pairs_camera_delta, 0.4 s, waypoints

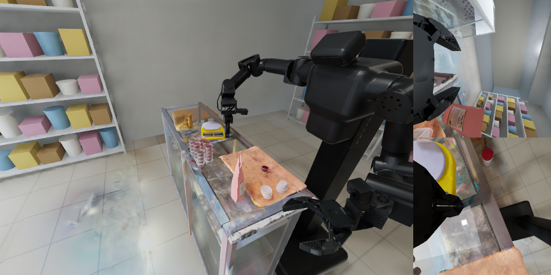R 146 -12 1195, 1 86 51, 4 51 -86, 0. L 230 261 486, -96 25 12, -3 -52 85, 103. Camera 618, 0 -86 -51

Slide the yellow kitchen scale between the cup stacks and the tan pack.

R: position x=-25 y=+4 z=-6 rotation rx=+0.3 ry=+5.4 rz=+3.3
